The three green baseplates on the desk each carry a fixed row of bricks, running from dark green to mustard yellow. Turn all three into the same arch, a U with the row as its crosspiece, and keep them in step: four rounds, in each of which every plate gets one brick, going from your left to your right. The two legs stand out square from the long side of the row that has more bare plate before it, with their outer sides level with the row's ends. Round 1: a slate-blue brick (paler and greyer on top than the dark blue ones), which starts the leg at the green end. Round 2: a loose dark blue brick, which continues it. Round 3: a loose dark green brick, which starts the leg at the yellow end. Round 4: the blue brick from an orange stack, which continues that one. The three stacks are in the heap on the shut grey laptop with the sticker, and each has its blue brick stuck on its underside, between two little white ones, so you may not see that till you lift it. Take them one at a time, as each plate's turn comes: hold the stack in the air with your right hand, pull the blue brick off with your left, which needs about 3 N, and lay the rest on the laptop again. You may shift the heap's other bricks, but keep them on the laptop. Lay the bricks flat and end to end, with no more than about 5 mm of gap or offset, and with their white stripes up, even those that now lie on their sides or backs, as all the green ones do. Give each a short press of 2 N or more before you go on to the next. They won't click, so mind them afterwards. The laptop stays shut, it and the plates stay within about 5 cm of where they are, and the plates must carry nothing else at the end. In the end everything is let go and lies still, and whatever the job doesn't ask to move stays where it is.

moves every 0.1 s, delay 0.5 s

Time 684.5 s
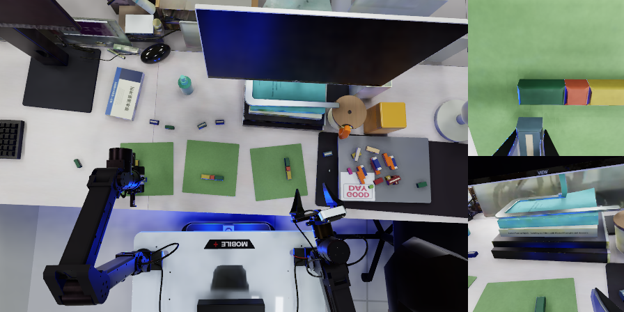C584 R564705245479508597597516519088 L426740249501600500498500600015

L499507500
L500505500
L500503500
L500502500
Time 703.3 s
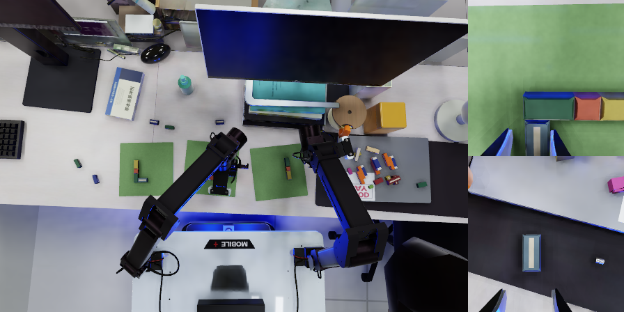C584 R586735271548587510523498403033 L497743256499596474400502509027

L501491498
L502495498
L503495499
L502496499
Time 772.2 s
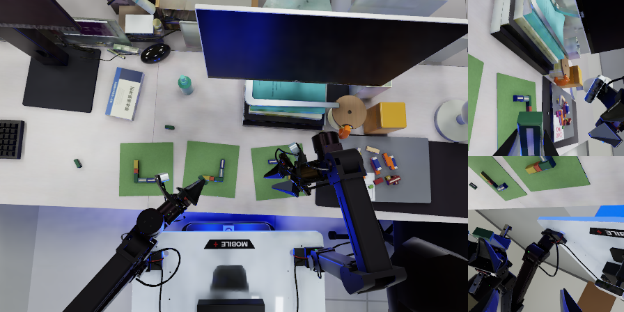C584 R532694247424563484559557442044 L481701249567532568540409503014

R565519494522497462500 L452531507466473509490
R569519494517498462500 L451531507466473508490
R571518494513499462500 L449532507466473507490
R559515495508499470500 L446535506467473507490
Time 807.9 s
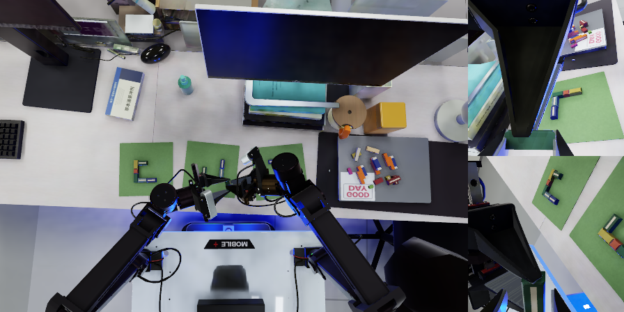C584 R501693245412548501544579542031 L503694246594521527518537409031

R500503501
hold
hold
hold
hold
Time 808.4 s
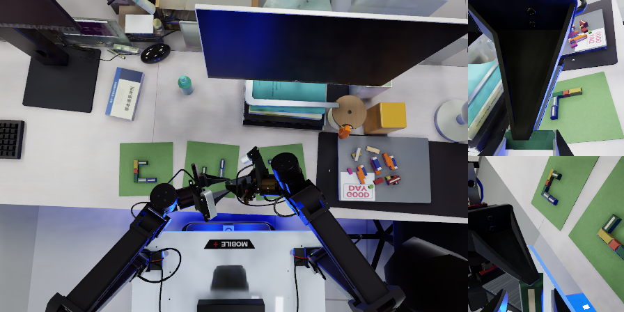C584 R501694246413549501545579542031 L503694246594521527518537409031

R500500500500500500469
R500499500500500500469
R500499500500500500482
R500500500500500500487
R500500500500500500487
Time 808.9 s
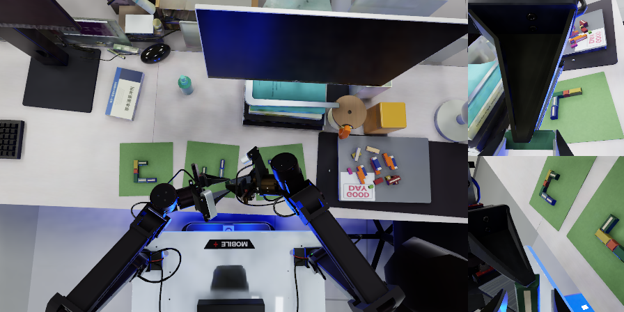C584 R501694246413549502545579542031 L503694246594521527518537409031

R500500500500500500487
L500500500500500500515
L500500500500500500515
L495499499500500500513
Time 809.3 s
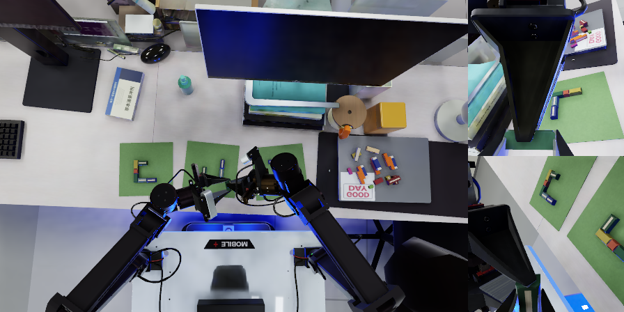C584 R501694246413549502545579542014 L503695246594521527518537409031

L490498497
L480496494
L474497492
R513501500496503498490 L467501492497497502500
R526503501492507496490 L463506493494493503500
R535513501483516491490 L452513496486483505500
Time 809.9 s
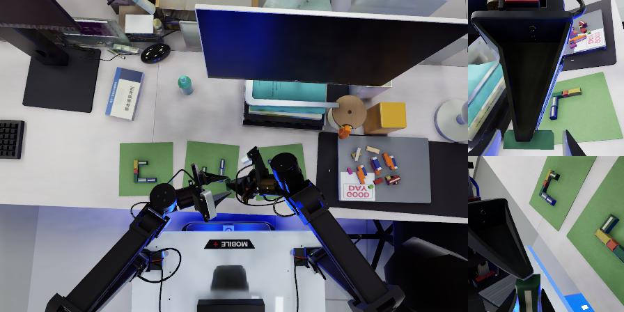C584 R501694246413549502545579542014 L502693246594520527518537409044

R536522500476522487490 L443518498479475507500
R535529501472527484490 L441522499475469508500
R533529502472529483490 L443525499473466508500
R531528502473531483490 L446524500473465507500
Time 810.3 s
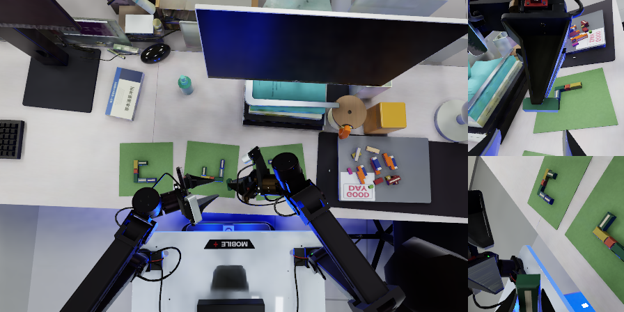C584 R505695247414552503549579536014 L490692243593521531522536409044

R530527502474532483490 L446521500474464506500
R529526503476533483490 L447520499476464505500
R529526503477534483490 L448520499476463505500
R530526503479535482490 L448519498477463504500
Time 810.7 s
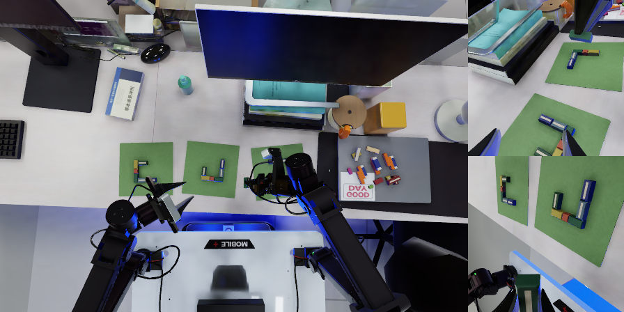C584 R517703247427568509568573495014 L469696242575539553551517416044

R530526502480535482490 L446518498478462504500
R532528502482536481490 L444518497478462504500
R532529501483537480490 L443518496479462504500
R535533502485537479490 L438519495480463504500
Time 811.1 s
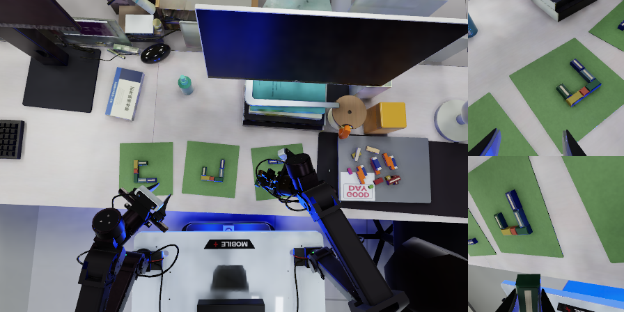C584 R528713248449585511571549449014 L450702242545561566582501443044

R537535502487537478490 L435519494481463504500
R530531501491529482490 L445516494485471504500
R522525499494521486490 L457512494489479503500
R512513499497511493490 L477506496494490502500
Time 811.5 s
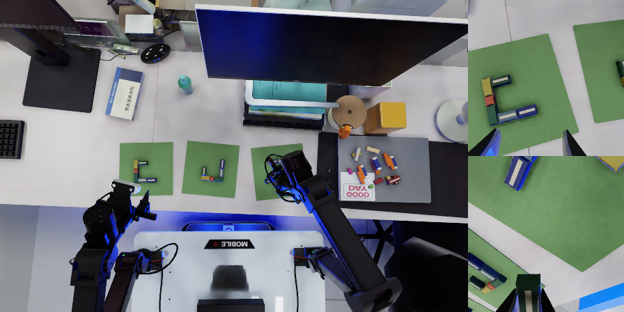C584 R537722249471595508553523418014 L433707242515577562598496481044

R507505499499505496490 L491503497498496501500
R504501499 L497501498
R504501498 L498502498
R504500497 L498502498
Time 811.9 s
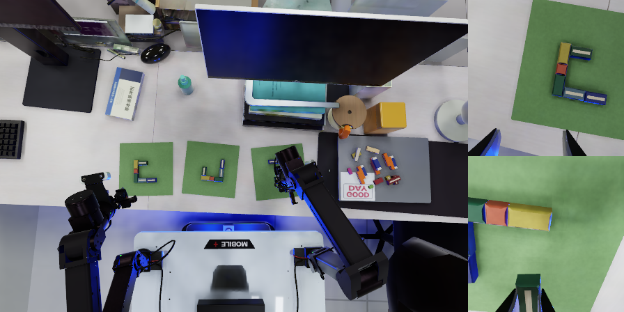C584 R548735251497600500518500402014 L411713241489589543597500524044

R504500497 L498502498
R503500497 L498502498
R502500498 L498502498
L499501499
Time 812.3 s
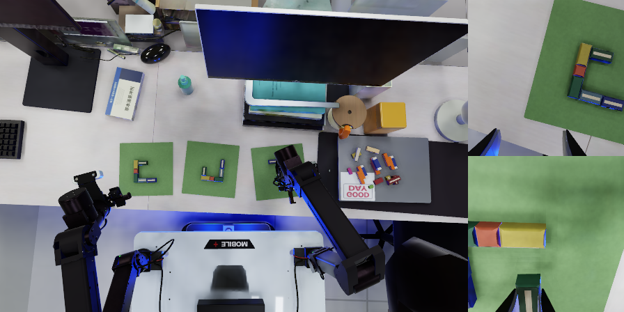C584 R548737251499600500514500401014 L409713241487590542596501527044

hold
hold
hold
hold
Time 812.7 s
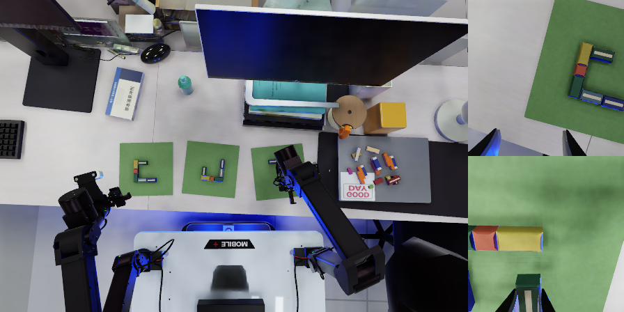C584 R549737250501600499514499401014 L408713240487590542596501528044

R501508501501502501490
R502516502502503502490
R502513503502503502490
R500506503
R501502503
R504502501
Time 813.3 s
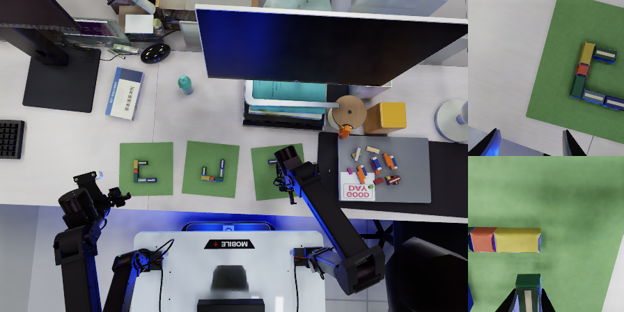C584 R550738250501600499513498401014 L408714240486590541596502528044

R503504501
R501506501
R499504502
R498503501
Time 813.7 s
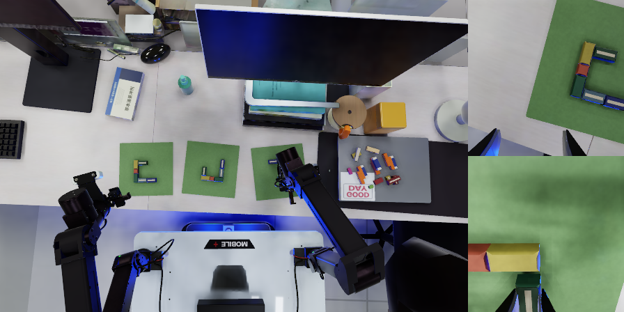C584 R551741250500600500511500401014 L408714240486590541596502528044

R498502501
R499502501
R499502501
R498502501
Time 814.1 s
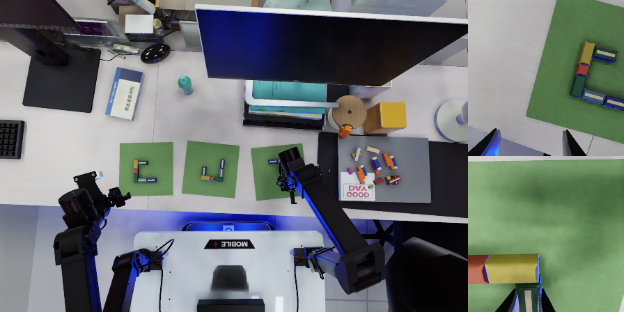C584 R552742251500600500509500400014 L408714240486590541596502528044

R498502501
R499502501
R499502501
R499502501
R499502501
R499502501
R500502501
R500502501500500500515
R499502501500499500515
R499501501500500500512
R500498499
R501498499
R501498499
R500498499
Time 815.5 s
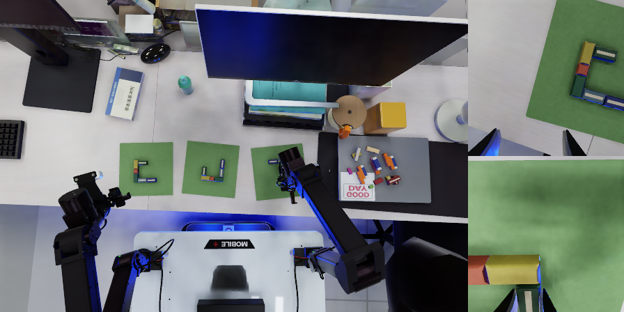C584 R552743251499600500510500400026 L408714240486590541596502528044

R500489500
R500479501
R500483501
R500493499
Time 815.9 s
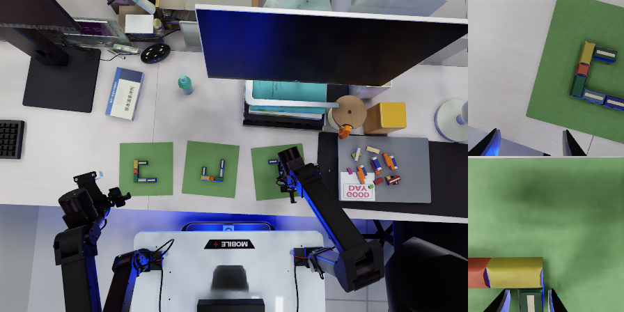C584 R552743251499600500510500400028 L408714240486590541596502528044

hold
hold
hold
hold
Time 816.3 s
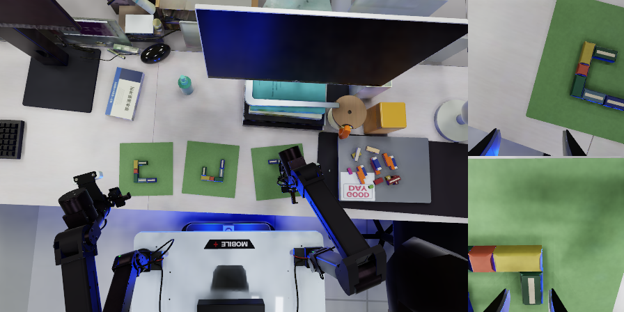C584 R552738251499600500510501400028 L408714240486590541596502528044

R500500500500500500472
R500500499500500500472
R500506499500500500485
R500511499
R501515497499500499500
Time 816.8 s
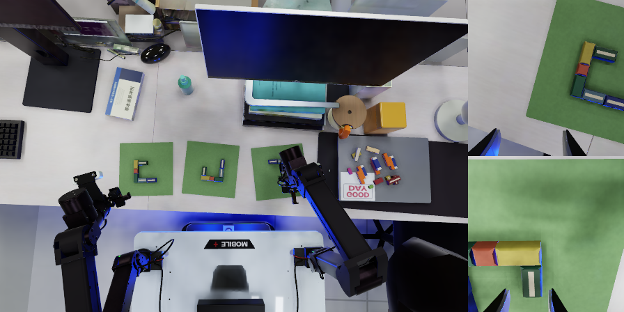C584 R552738251499600500510500400028 L408714240486590541596502528044

R502516495497500499500
R502510496
R501508497
R501508497
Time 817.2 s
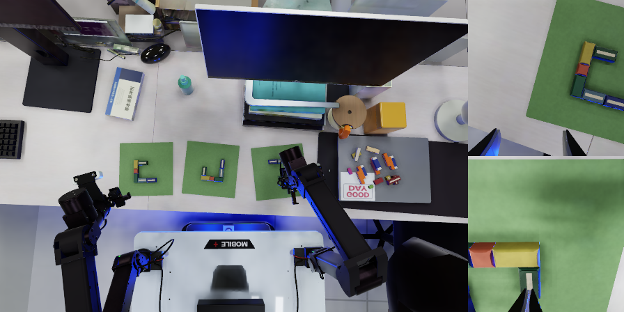C584 R552739250499600500510500401000 L408714240486590541596502528044

R501508497
R500503500500500500500
R499499504502500501500
R499493503
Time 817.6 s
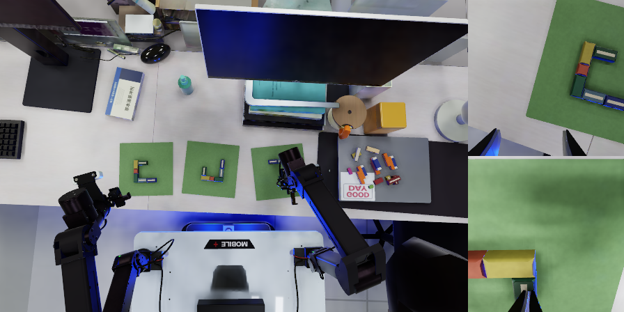C584 R552741250500600499510499401000 L408714240486590541596502528044

R499488502
R499489502
R500495500
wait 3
R509491500499497501531
R518481500499493501531
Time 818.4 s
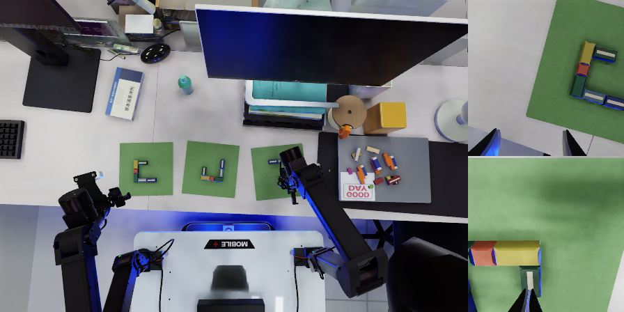C584 R552738251499600501510501401000 L408714240486590541596502528044

R538480500501482504522
R553484499502471507505
R559490498504464507500
R554493498506460508500
R549494498509459508500
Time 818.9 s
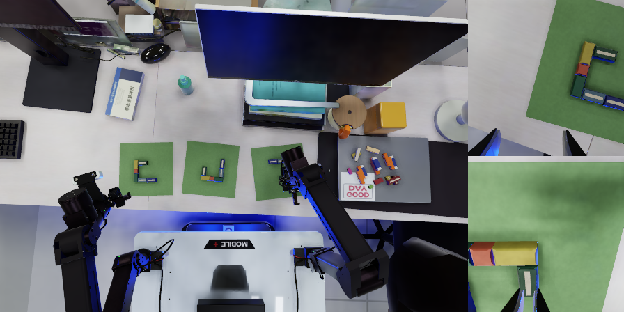C584 R555735251498600500512500401026 L408714240486590541596502528044

R548494499512458507500
R547493502516457504500
R548494503519457503500
R549495502521457500500
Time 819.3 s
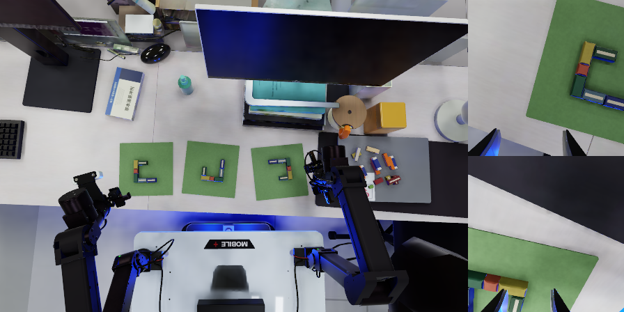C584 R576730251489599502545507411030 L408714240486590541596502528044

R550494502523457497500
R552493504525458493500
R554494505526459490500
R559496506526460485500
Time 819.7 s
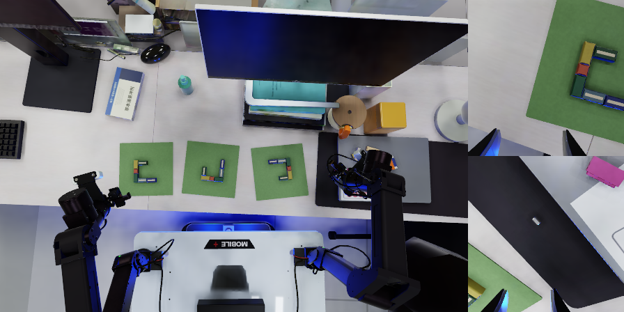C584 R593727250480597510576522438030 L408714240486590541596502528044

R563497507526461482500
R552503509521469483500
R538508510516477486500
R517506509509487493500
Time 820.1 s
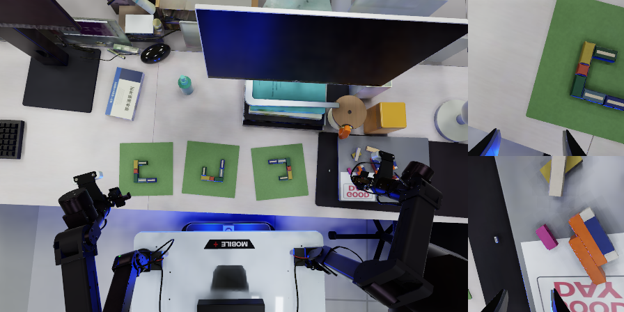C584 R616725250475593527596527494030 L408714240486590541596502528044

R507501507505494497500
R501498505503498500500
R500499504503499500500
R500499504
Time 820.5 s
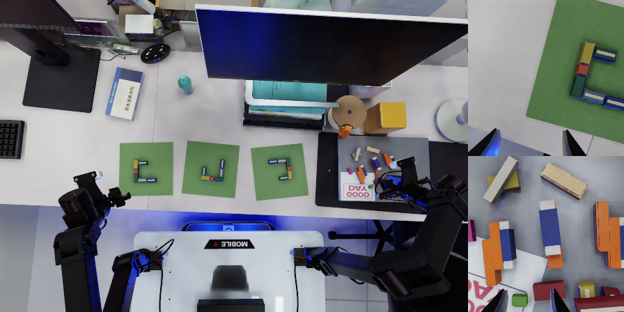C584 R636727252480589540594505534030 L408714240486590541596502528044

R500499503
R499500502
hold
hold
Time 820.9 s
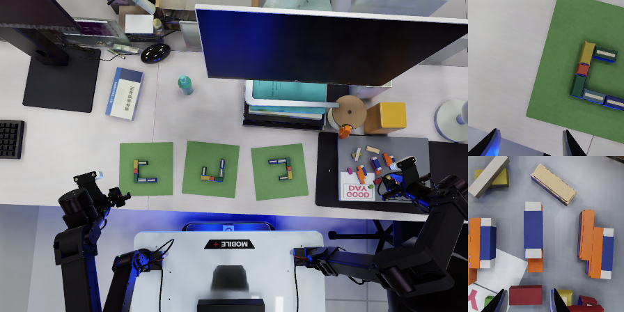C584 R638727253481589542592502538030 L408714240486590541596502528044

hold
hold
R499507503
R498513506502500500500
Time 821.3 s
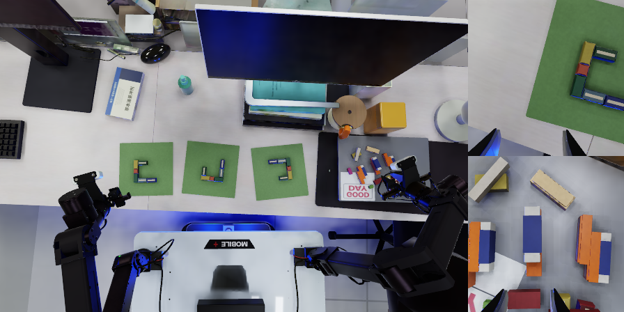C584 R637727253481588544592501539030 L408714240486590541596502528044

R496518509
R497517511
R498514510
R498512508
R499508505
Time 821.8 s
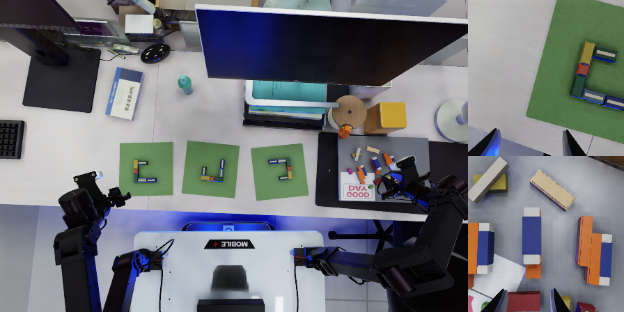C584 R637730254480587544592501540030 L408714240486590541596502528044

R500505503
R500502501
hold
hold
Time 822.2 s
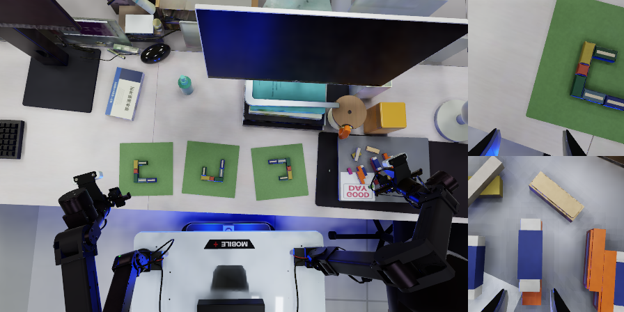C584 R636735257480587545592500540030 L408714240486590541596502528044

hold
hold
R500500500500500500470 L517496500505498495484
R500500500500500500470 L533492501510496489484
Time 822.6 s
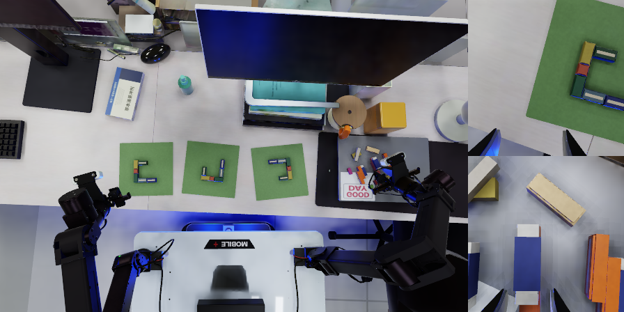C584 R635736258480587546592500540030 L408714240486590541596502528044

R501500500500500500483 L553487502517493477491
R500500500500500500487 L564485504522491468500
R501493498500499500487 L566483504521493460500
R501486496501499500487 L562482505517495456500
R490476494504496499490 L560482505511499454500
